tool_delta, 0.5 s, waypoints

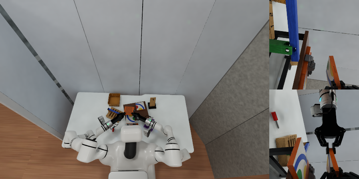R -24 1181 526, -85 12 52, -5 -99 15, 11. L -96 1184 530, 78 5 63, -5 -99 15, 12. Camera 1384, 0 83 55, 100 1 0

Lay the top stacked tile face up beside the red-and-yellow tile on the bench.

R501499500500501501489 L499499477500500500516
